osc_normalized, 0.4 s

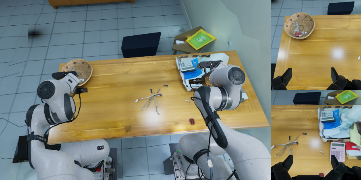R 351 -356 396, 48 1 -88, 1 -100 -1, 89. L 343 364 398, 47 2 -88, 2 -100 -1, 89. Camera -130 39 1227, 48 -2 -88, -7 -100 -2

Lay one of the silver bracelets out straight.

[0.000, 0.000, 0.000, 0.000, 0.000, 0.000, -1.00, 0.173, -0.065, -0.177, 0.009, 0.095, -0.188, -1.00]
